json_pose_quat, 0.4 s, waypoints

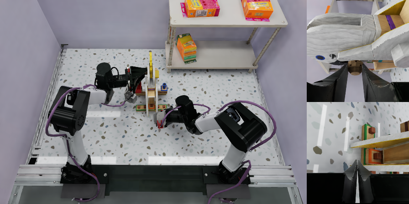R 280 -2 45, 24 88 -41, 81 6 59, 0. L 419 49 197, 14 -99 -1, -3 0 -100, 26. Camera -170 15 961, 49 0 -87, 0 -100 1
{"right": {"position": [0.280, -0.002, 0.045], "rotation": [0.160, -0.453, -0.708, -0.517], "gripper": 0.000}, "left": {"position": [0.419, 0.049, 0.197], "rotation": [0.039, -0.060, 0.707, -0.704], "gripper": 0.026}}

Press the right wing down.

{"right": {"rotation": [0.161, -0.453, -0.709, -0.516]}, "left": {"position": [0.411, 0.050, 0.205], "rotation": [0.043, -0.065, 0.707, -0.703], "gripper": 0.000}}
